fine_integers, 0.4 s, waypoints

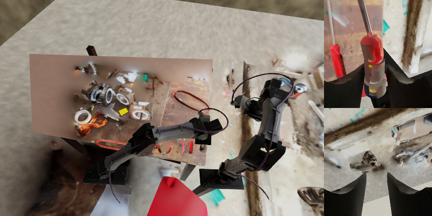R 263 -472 223, 23 -11 -97, 89 -38 25, 35. L 173 -218 72, 30 -32 -90, -16 -95 28, 34. Camera -182 15 982, 53 1 -85, 3 -100 1
26305,-47164,22293,24366,16075,1934,3455,17334,-21835,7214,27912,-1574,4679,3416

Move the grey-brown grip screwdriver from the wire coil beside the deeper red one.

26323,-47163,22298,24346,16082,1927,3386,16788,-21183,3028,28385,-1769,4216,0
